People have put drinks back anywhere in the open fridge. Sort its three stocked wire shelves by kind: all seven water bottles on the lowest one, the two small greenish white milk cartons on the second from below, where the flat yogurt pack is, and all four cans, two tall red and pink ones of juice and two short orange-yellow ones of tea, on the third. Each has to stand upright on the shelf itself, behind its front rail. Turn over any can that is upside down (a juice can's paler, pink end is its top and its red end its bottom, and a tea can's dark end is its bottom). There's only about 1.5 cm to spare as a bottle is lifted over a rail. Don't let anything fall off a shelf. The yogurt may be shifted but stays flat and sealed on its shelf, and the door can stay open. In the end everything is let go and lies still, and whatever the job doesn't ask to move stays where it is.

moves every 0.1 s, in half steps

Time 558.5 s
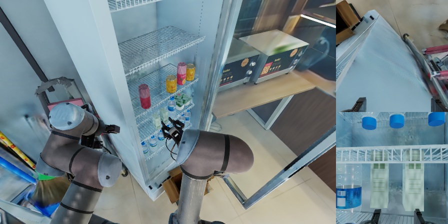C547 R498683409445501584416499445048 L430652362499588548400498501087

R638406602503500499506
R619416595503500499506
R598428583501500498506
R567450555
R541466535
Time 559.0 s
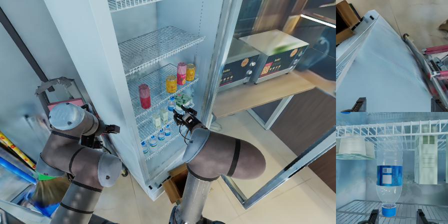C547 R514672422445501584416500445054 L430652362499588548400498501087

R523480517
R511488510
R505492504
R504494502
R502496501
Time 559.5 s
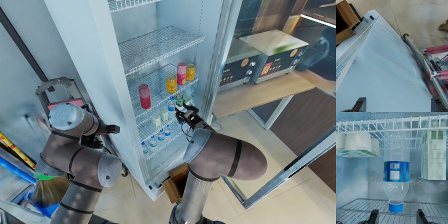C547 R516671423445501584416500445054 L430652362499588548400498501087

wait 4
R496500503
R492500507
R480500528
R466500548
R454504571
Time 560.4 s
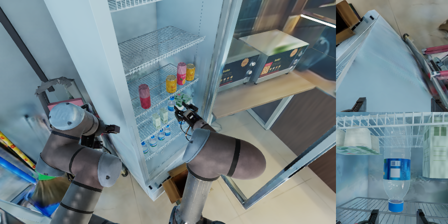C547 R514670426445500584416501445054 L430652362499588548400498501087

R444504587
R442504586
R446504583
R458504562
R471506544
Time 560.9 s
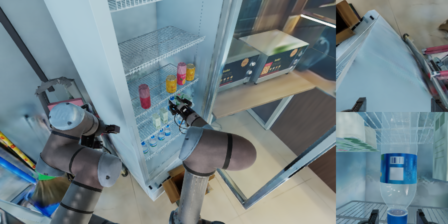C547 R507670437445500584416501445054 L430652362499588548400498501087

R481506526
R491506515
R494506508499500502460
R497506505499500502460
R498504504499500502460
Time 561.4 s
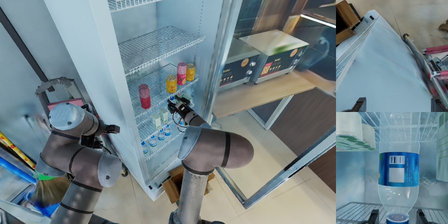C547 R505670440445500584416501445048 L430652362499588548400498501087

R499504502
R500496500500500500460
R500490500500500500471
R500468500500500500471
R500448500500500500471
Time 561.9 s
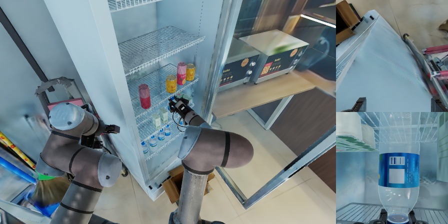C547 R505670441445500584416500445030 L430652362499588548400498501087

R501444498
R499446497
R499460497
R499472497
R501482498
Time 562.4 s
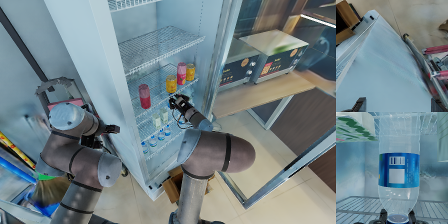C547 R505664441445500584416500445030 L430652362499588548400498501087

R501488498
R502492496
R502492496
R501496498
hold
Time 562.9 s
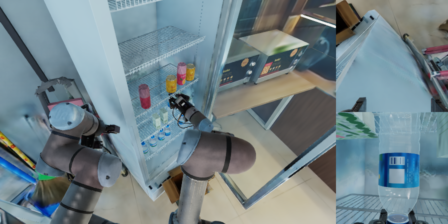C547 R505662440445500584416500445030 L430652362499588548400498501087

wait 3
R503502493
R508502488
R525502461
R541500435
R561498407
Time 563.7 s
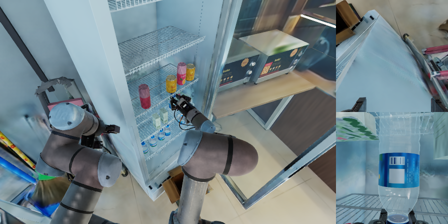C547 R508662436445500584416500445030 L430652362499588548400498501087

R572498388
R578502380
R578508380
R566540405
R554572432
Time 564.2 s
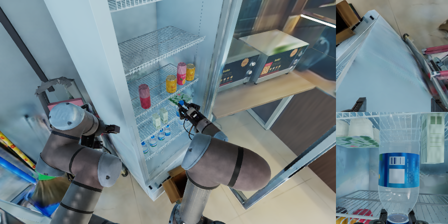C547 R519664420445500584416500445030 L430652362499588548400498501087

R543622465
R536662490
R532694508
R528712515
R526720519
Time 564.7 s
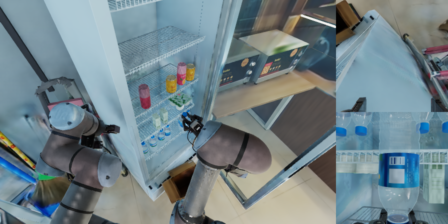C547 R525687418445500584416500445030 L430652362499588548400498501087

R526720521
R522692519
R517664515
R511614510
R506574507
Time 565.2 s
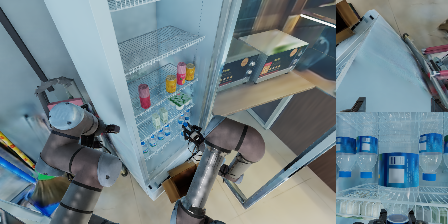C547 R528713421445500584416500445030 L430652362499588548400498501087

R496542514
R487522523
R468512545
R451506568
R437504588
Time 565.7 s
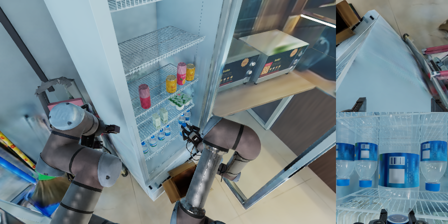C547 R525717425445500584416501445030 L430652362499588548400498501087

R427504600
R424504606
R422504605
R434508589
R447514572
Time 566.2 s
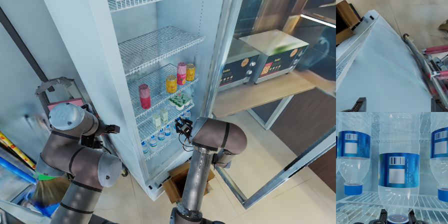C547 R514718440445500584416501445030 L430652362499588548400498501087

R462528548
R478542529
R488550516
R494556508
R496546505
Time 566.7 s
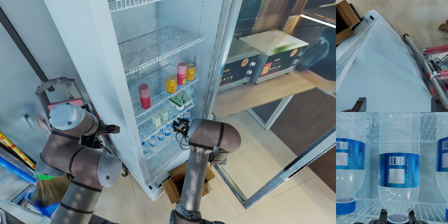C547 R511722445445500584416501445030 L430652362499588548400498501087

R496536503
R497522501
R497514501
R499508502
R499506502
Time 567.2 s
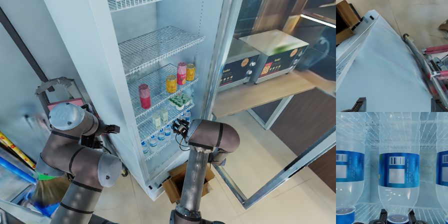C547 R511726445445500584416500445030 L430652362499588548400498501087

hold
hold
hold
hold
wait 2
R501498498500500500516
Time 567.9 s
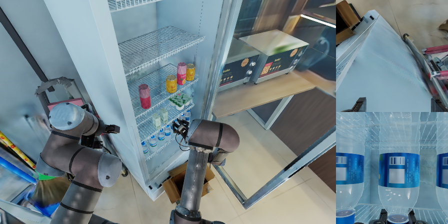C547 R511727445445500584416500445030 L430652362499588548400498501087

R501498498500500500516
R505498489500500500516
R510498483500500500516
R530498454500500500515
R547498427
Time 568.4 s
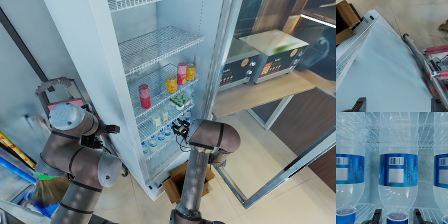C547 R512727443445500584416500445046 L430652362499588548400498501087

R570498393
R585498370
R589496361
R590496359
R573496386
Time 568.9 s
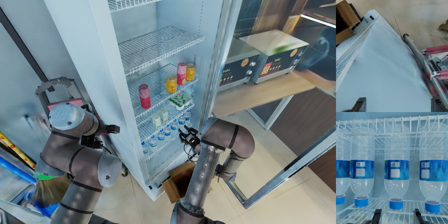C547 R524727425445500584416500445046 L430652362499588548400498501087

R555496411
R535498444
R520498467
R510498483
R506498492
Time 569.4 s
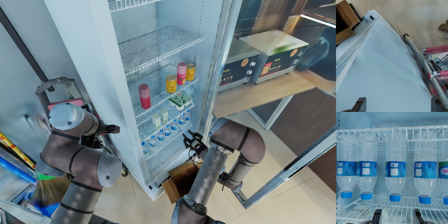C547 R530727416445500584416500445046 L430652362499588548400498501087

R502498496
hold
hold
hold
hold
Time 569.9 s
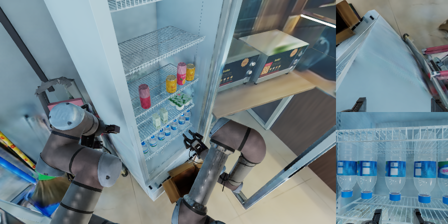C547 R530727415445500584416500445046 L430652362499588548400498501087

hold
hold
hold
hold
hold
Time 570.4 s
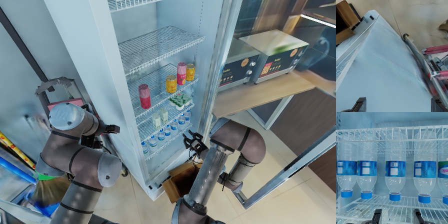C547 R530727415445500584416500445046 L430652362499588548400498501087

hold
hold
hold
hold
hold
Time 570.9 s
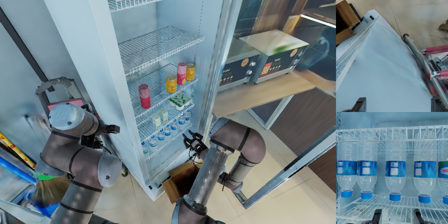C547 R530727416445500584416500445046 L430652362499588548400498501087

done
